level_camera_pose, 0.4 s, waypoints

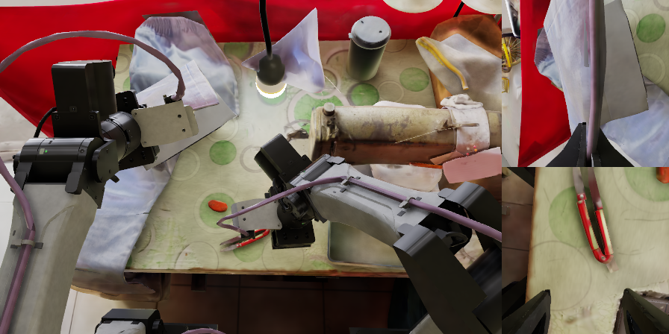R -1 786 208, -29 96 -4, -12 0 99, 48. L -203 578 330, 5 76 64, 21 62 -75, 2. Camera 859, -6 92 39, 100 6 0
R500696302471596496488500599048 L449644332505576564521562425002

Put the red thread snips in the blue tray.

R494703306481598492462500593048 L449645332505577564520562424000
